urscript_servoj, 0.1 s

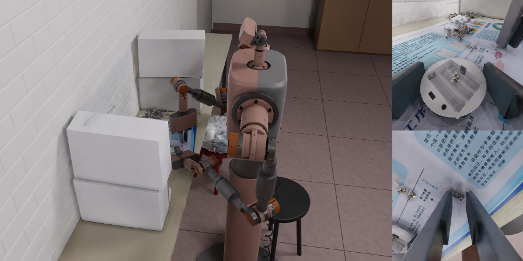R joints 123 -80 -115 -102 28 126 84, 336 -233 24, 1 1 -100, -76 -65 -1, 15. L joints 90 102 -40 -85 -2 26 10, 368 -112 20, 54 -76 -36, -82 -58 0, 64. Camera 23 1491 1279, 12 -82 -56, -99 -14 0
servoj([2.1462, -1.3882, -2.0152, -1.7840, 0.4834, 2.1944, 1.4718]) # right
rq_move(205) # right
servoj([1.5643, 1.7747, -0.6920, -1.4843, -0.0365, 0.4556, 0.1712]) # left
rq_move(47) # left

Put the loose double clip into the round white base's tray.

servoj([2.1360, -1.3845, -2.0211, -1.7772, 0.4799, 2.1766, 1.4712]) # right
rq_move(251) # right
rq_move(61) # left
